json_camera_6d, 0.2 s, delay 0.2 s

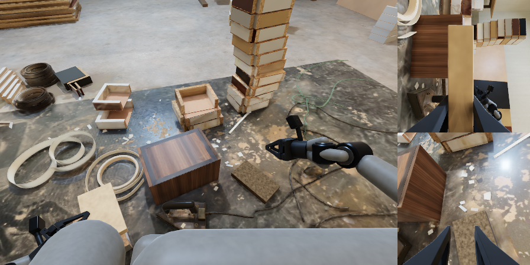R 258 53 705, -58 -1 82, 82 -6 58, 25. L -324 245 568, 54 -56 63, 5 -72 -69, 22. Base. Camera 740, -1 -69 -72
{"right": {"position": [0.258, 0.053, 0.705], "rotation": [-0.042, -0.998, -0.038, 0.816, -0.056, 0.575], "gripper": 0.025}, "left": {"position": [-0.324, 0.245, 0.568], "rotation": [-0.838, -0.408, 0.363, 0.054, -0.724, -0.688], "gripper": 0.022}, "base": [0.000, 0.000, 0.000]}

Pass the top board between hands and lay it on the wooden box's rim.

{"right": {"position": [0.275, 0.071, 0.729], "rotation": [-0.243, -0.970, -0.023, 0.780, -0.209, 0.589], "gripper": 0.007}, "left": {"position": [-0.351, 0.281, 0.586], "rotation": [-0.840, -0.411, 0.355, 0.078, -0.738, -0.670], "gripper": 0.000}, "base": [0.000, 0.000, 0.001]}
